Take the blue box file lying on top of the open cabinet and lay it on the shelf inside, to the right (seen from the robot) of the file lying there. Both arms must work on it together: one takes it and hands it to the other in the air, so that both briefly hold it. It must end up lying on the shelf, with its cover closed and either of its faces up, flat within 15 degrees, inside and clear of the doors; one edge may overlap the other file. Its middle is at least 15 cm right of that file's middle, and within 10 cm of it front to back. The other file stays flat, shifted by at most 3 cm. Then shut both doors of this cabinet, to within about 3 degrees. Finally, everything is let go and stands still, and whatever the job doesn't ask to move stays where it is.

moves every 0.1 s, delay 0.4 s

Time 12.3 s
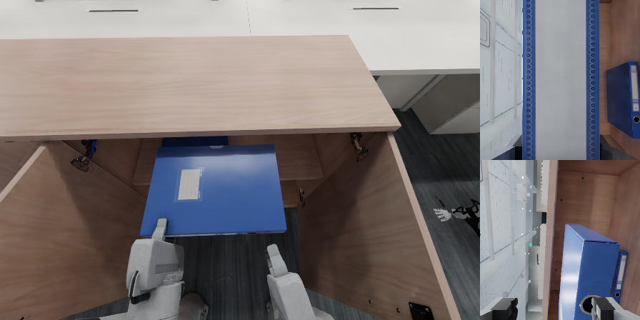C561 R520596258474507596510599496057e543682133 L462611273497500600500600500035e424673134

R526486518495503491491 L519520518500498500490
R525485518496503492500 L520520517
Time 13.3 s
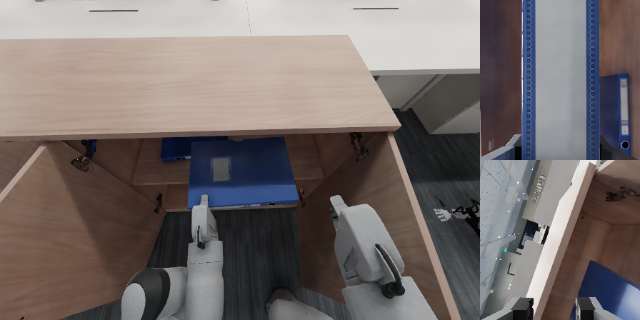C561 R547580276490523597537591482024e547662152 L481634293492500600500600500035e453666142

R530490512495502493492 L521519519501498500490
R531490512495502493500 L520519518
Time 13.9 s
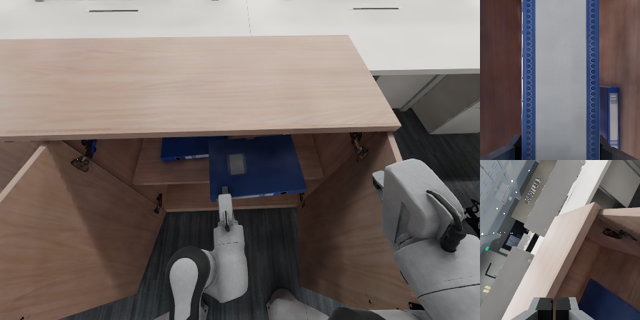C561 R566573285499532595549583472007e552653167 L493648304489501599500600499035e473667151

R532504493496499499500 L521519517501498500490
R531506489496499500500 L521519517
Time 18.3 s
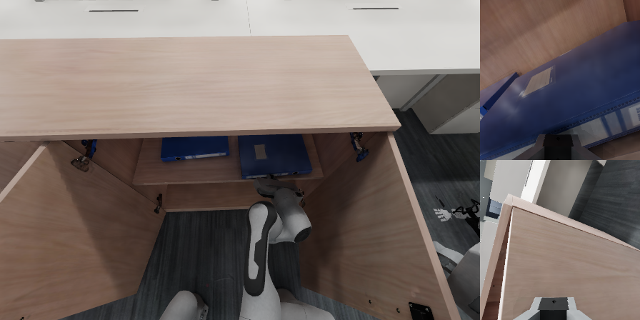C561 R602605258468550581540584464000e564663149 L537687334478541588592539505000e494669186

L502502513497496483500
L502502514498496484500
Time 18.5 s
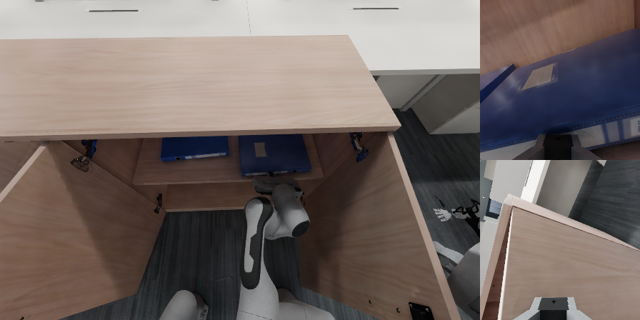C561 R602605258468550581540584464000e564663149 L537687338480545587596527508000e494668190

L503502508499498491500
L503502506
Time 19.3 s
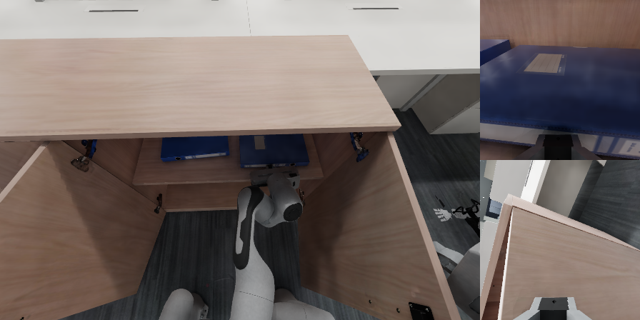C561 R602605258468550581540584464000e564663149 L537688347488553584599499515000e492667199

L502501505
L502501501
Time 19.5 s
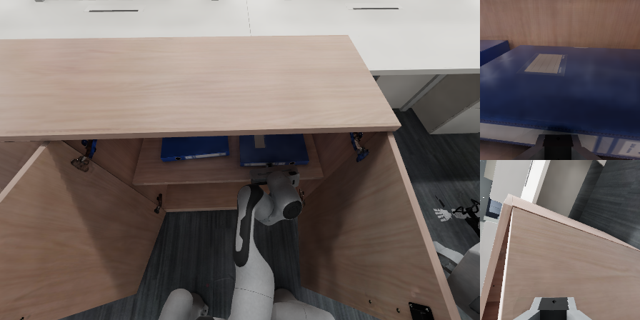C561 R602605258468550581540584464000e564663149 L537688347488553584599499514000e492667200

L502501499
L502500499
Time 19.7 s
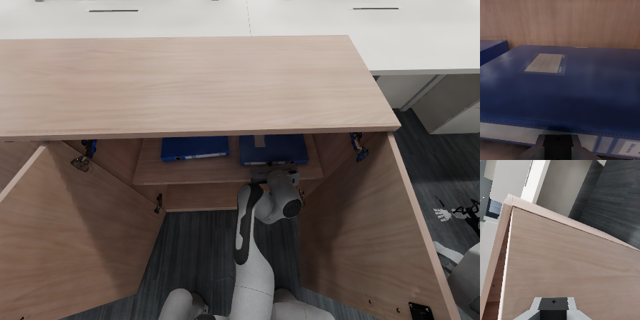C561 R602605258468550581540584464000e564663149 L537688349488553584599499515000e493667202

L502500499
L502501499
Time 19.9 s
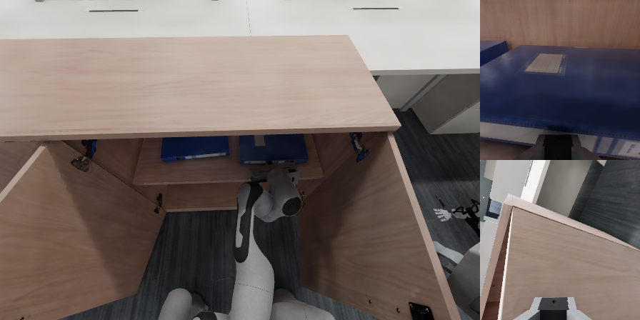C561 R602605258468550581540584464000e564663149 L537688350488553584599499515000e493667202

L501501499
L501501499
L501501499
L501501499
L501501499
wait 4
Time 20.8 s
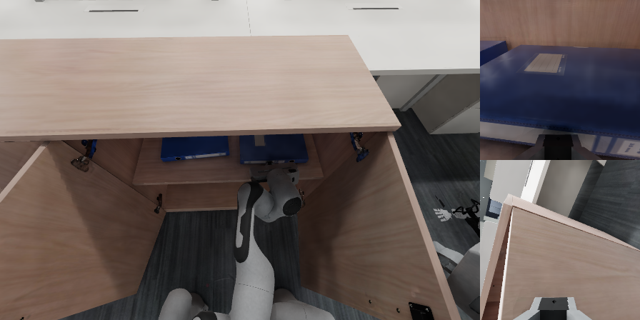C561 R602605258468550581540584464000e564663149 L537688350488553584599500514000e493668202

L498494493
L496488486
L488478478
L480472476500499501500
L470466475
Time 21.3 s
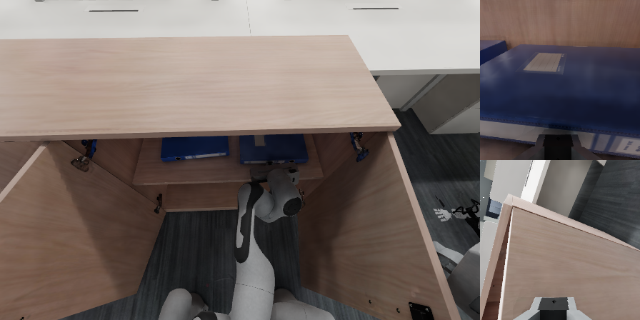C561 R602605258468550581540584464000e564663149 L537687349488553584599500514000e492667201

L467464474501498501500
L464464476501498500500
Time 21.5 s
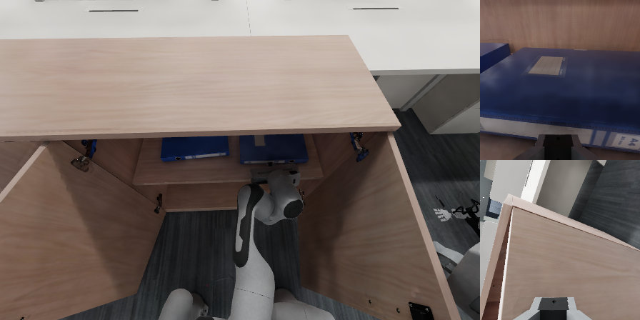C561 R602605258468550581540584464000e564663149 L536683345488553584599500514000e491665197

L464465478501497501500
L464466480
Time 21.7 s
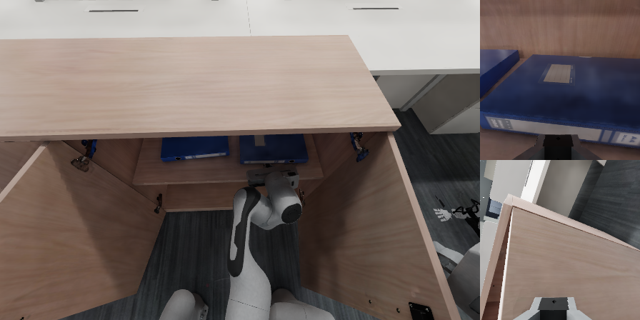C561 R602605258468550581540584464000e564663149 L530675340487552584599500515000e487662192

L463465480500498501500
L462465481501498500500
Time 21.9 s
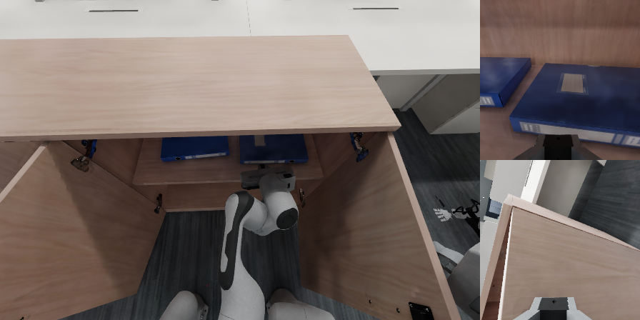C561 R602605258468550581540584464000e564663149 L523667335485551585598500517000e483660186

L462465482501497500500
L462466482
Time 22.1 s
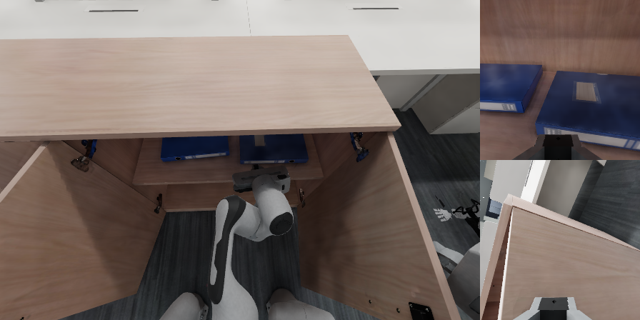C561 R602605258468550581540584464000e564663149 L515659331483551585598501519000e479658181

L462466483500498501500
L461466484501498501500
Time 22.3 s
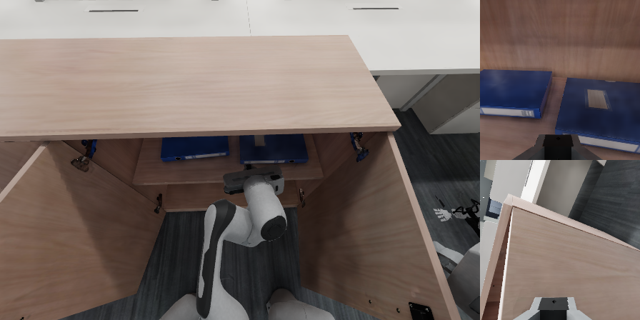C561 R602605258468550581540584464000e564663149 L507651327482550585598501521000e476657177

L461466484501498501500
L462466484500498500500
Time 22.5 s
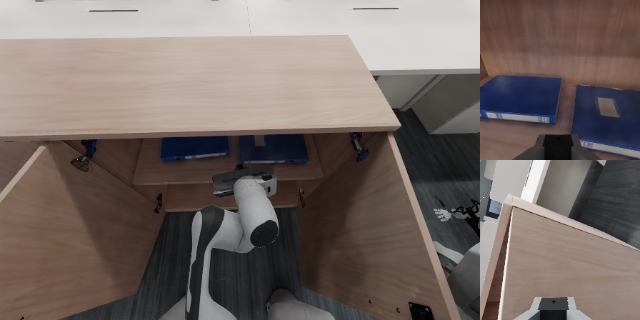C561 R602605258468550581540584464000e564663149 L499643323480549585597501522000e474657174

L461466484500498500500
L462466484
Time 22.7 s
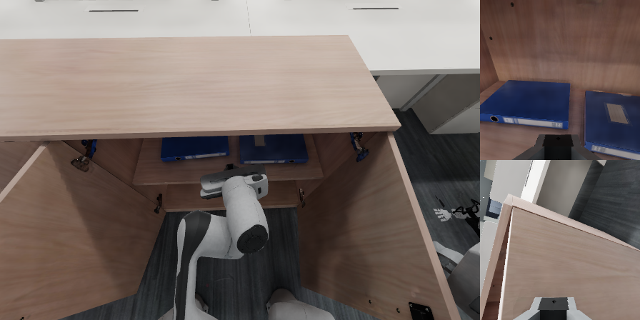C561 R602605258468550581540584464000e564663149 L490635320478548585597501524000e472657171

L462467483501499500500
L461467483501498499500
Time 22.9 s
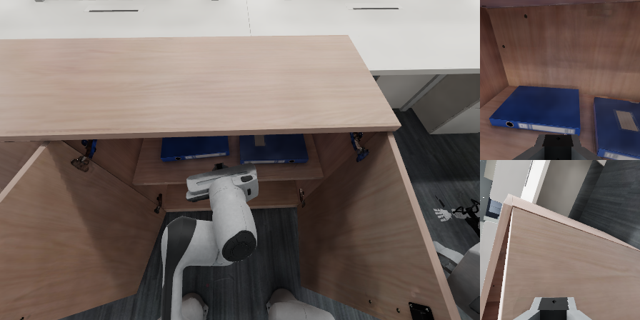C561 R602605258468550581540584464000e564663149 L482628316477548585597501526000e470656169

L461468483
L461469482500500498500
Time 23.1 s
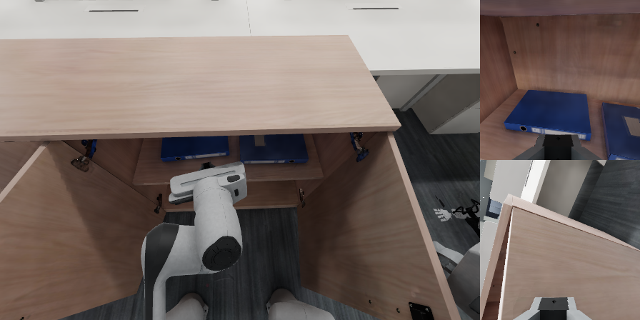C561 R602605258468550581540584464000e564663149 L474620313476547585596501527000e467656168

L461468481
L461470481500501497500
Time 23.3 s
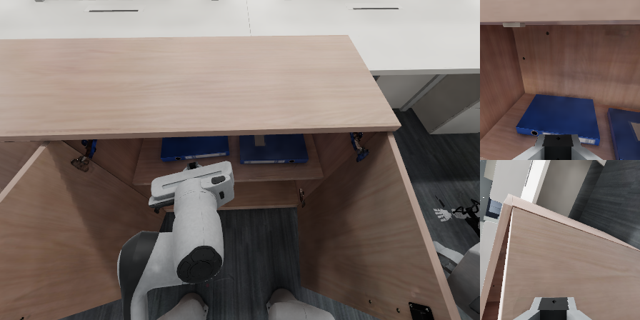C561 R602605258468550581540584464000e564663149 L465613309475546585596500528000e465656167

L462471482501500496500
L466475483501501496500
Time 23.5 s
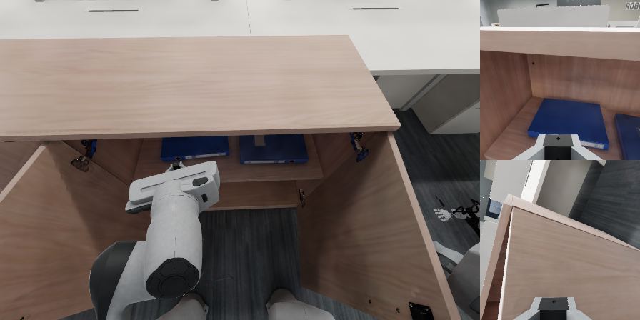C561 R602605258468550581540584464000e564663149 L457606304475546585596499529000e463655166

L470478484500502497500
L474482485500502497500
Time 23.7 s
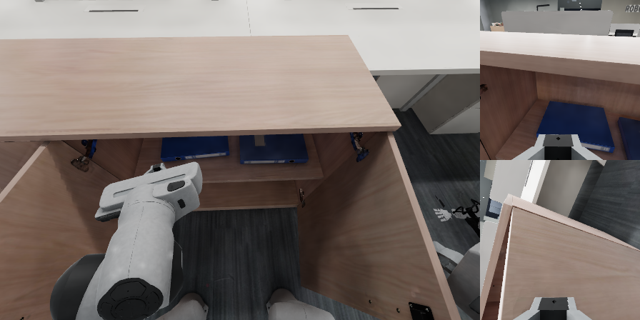C561 R602605258468550581540584464000e564663149 L448599300476546586596496529000e460654165

L474483486500502496500
L476486486500502496500
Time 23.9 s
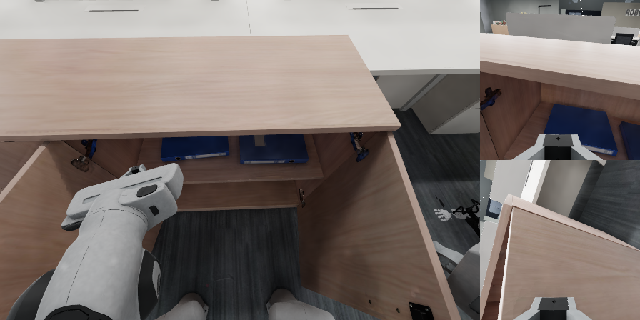C561 R602605258468550581540584464000e564663149 L441593295478545586596493528000e458654165

L476485485500502496500
L476486484500503495500
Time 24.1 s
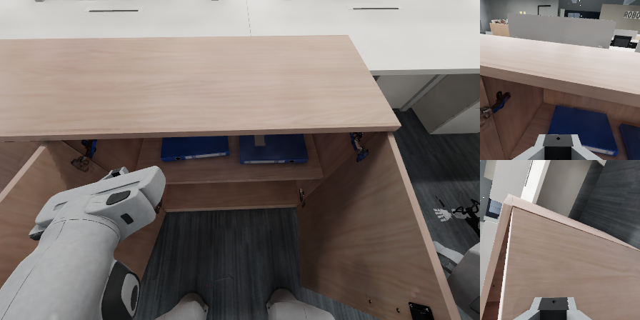C561 R602605258468550581540584464000e564663149 L435589291480545587596491527000e455653165

L476487483500504495500
L475489483501504494500
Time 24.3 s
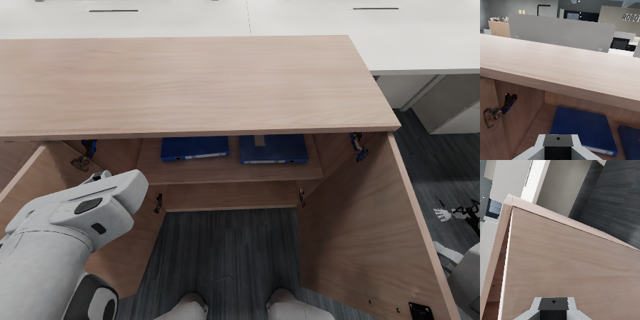C561 R602605258468550581540584464000e564663149 L430585288483546587596488525000e453653165

L476490482501504493500
L477491480501505492500
